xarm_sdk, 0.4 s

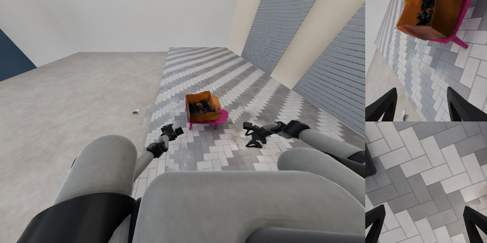R 426 -353 419, 13 35 -93, 93 -36 0, 89. L 535 119 408, 87 -34 -35, -47 -41 -78, 55. Base. Camera 64 59 964, 69 -1 -72, 0 -100 0
right.set_servo_cartesian([425.7, -353.2, 419.1, 180.0, -21.8, 69.0])
right.set_gripper_position(840)
left.set_servo_cartesian([535.1, 118.9, 407.9, -114.0, -31.1, -98.6])
left.set_gripper_position(523)
base.move(0.0, 0.0, 0.0)

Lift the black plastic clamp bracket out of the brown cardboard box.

right.set_servo_cartesian([425.7, -353.2, 419.0, 180.0, -21.8, 69.0])
right.set_gripper_position(839)
left.set_servo_cartesian([535.1, 118.9, 407.8, -114.0, -31.2, -98.5])
left.set_gripper_position(534)
base.move(20.2, 1.8, 0.3)
